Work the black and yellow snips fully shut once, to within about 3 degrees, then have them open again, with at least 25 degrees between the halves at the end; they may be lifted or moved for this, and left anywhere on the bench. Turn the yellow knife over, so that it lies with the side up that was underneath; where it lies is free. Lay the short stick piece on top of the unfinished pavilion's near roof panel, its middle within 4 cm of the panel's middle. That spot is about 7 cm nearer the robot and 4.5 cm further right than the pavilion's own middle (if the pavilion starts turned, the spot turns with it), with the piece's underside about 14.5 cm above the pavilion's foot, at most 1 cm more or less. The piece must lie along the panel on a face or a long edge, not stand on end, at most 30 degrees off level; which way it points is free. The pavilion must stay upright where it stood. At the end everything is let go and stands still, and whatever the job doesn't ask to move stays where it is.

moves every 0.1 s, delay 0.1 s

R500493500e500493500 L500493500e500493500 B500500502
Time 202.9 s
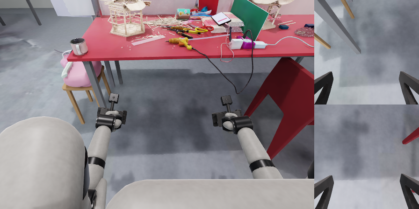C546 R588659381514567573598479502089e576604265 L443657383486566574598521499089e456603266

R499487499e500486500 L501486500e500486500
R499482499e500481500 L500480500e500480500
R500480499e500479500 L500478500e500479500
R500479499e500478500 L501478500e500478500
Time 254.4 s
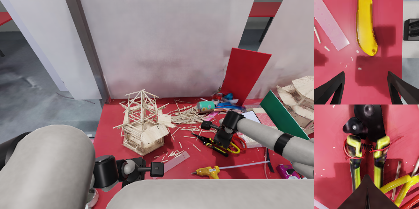C546 R574676342499600499557501582000e595580274 L485659294531595501500501400057e412569245

R497506503
R498505503
R496504502
R495504500502500499500
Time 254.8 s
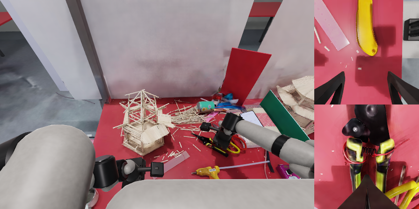C546 R574678341499600499557501582000e594582274 L485659294531595501500501400057e412569245

R495503500
R496501501
R497499502
R496499502
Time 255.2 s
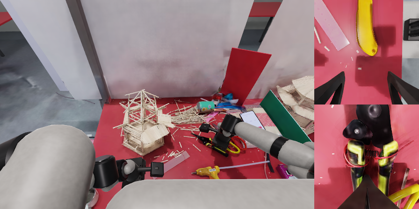C546 R573680341499600500557500582000e593583274 L485659294531595501500501400057e412569245

R496499502
R496499502
R498499501
hold
hold
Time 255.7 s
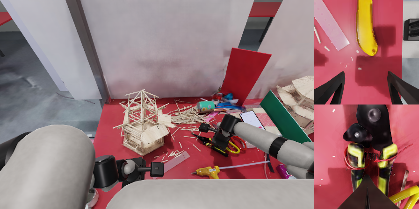C546 R573680342499600501557500582000e593583274 L485659294531595501500501400057e412569245

R498499498500501500521
R497498496500501500521
R498499495499500500515
R500499498
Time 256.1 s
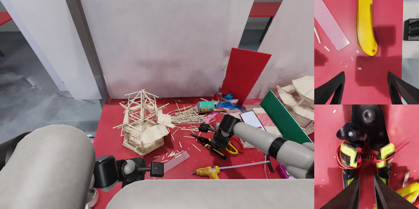C546 R572680341500600501557499582019e593583274 L485659294531595501500501400057e412569245

R500499498
R501499498
R501499498
R500499498
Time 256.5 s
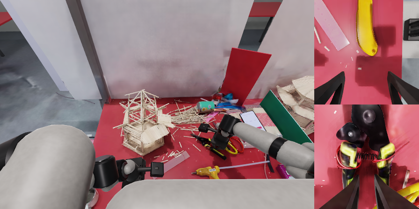C546 R572680341500600501557499582020e593583274 L485659294531595501500501400057e412569245

hold
hold
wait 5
R499499498500501501516
R498499496500501501516
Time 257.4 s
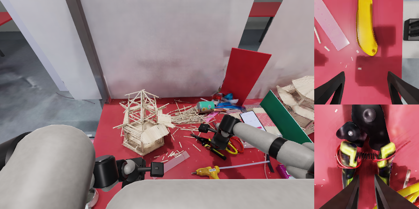C546 R572680341500600501557500582023e593583274 L485659294531595501500501400057e412569245

R499499498501501500510
hold
hold
hold
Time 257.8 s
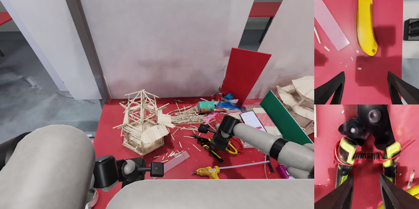C546 R571680340499600501557500582035e594583273 L485659294531595501500501400057e412569245

hold
R500500499500501499513
R500499498500501499513
R499499499500500500508
hold
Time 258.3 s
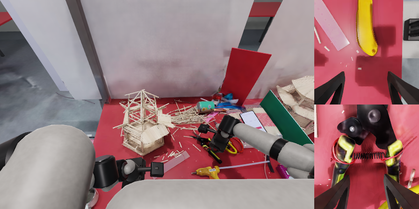C546 R571679340499600501558500581045e594584273 L485659294531595501500501400057e412569245

hold
hold
R499492500500500500473 L494494500500498498500
R499484500500500500473 L488490500500495497500
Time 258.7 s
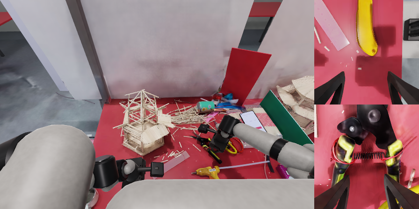C546 R571679339499600501558500581040e594583272 L485658293532595500501500400057e411568245

R500478501501500500485 L484488501501494498500
R500476502502501501500 L486489497501495498500e492465508
R491477502507506504500 L486488497501495498500e494463510
R483479502512510506500 L481486503502495499500
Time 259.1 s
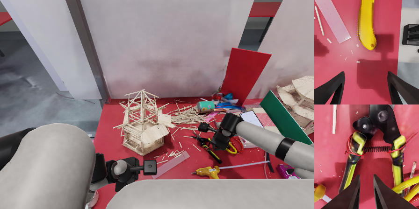C546 R569673338497600503560500580018e597583270 L481654292536593503508500400057e408558246

R479487495513511507500 L480486508503495499500
R477494490511510508500 L483488501501494498500
R478494491511511508500 L484488502501494498500
R477492495512511508500 L484487502501495498500
